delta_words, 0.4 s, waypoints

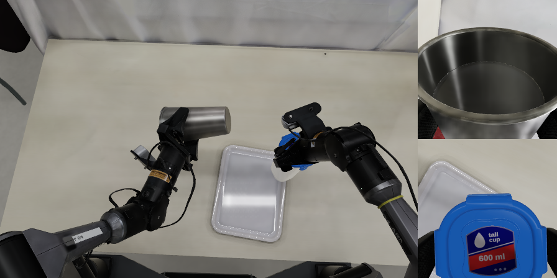R 208 709 231, -13 96 26, 92 2 39, 91. L -46 671 279, 36 14 92, -26 -93 24, 78. Camera 912, 0 94 34, 100 0 0

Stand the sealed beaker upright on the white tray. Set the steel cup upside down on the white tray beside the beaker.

R left 51 up 3 away 4 tipaway 2 ccw 6 close 21 L right 6 up 10 near 31 tipnear 7 ccw 1 tipright 19 close 18
